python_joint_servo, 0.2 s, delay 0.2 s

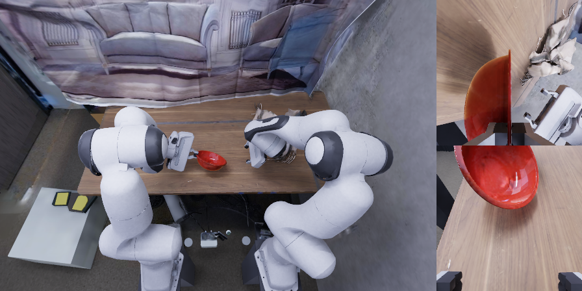R joints -56 18 60 -145 32 152 -72, 451 -156 131, 0 50 -86, 100 1 0, 77. L joints -5 18 7 -138 -79 109 75, 446 107 144, 0 -92 -40, 57 -33 75, 3. Camera -163 11 1124, 56 -2 -83, -3 -100 0
right.servo_j([-0.983, 0.316, 1.051, -2.535, 0.563, 2.658, -1.249])
right.gripper.move(0.077)
left.servo_j([-0.091, 0.317, 0.127, -2.407, -1.383, 1.901, 1.312])
left.gripper.move(0.003)

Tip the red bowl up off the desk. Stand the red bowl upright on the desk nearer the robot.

right.servo_j([-1.010, 0.297, 1.065, -2.549, 0.577, 2.647, -1.268])
right.gripper.move(0.078)
left.servo_j([-0.111, 0.371, 0.062, -2.427, -1.493, 1.935, 1.883])
left.gripper.move(0.000)
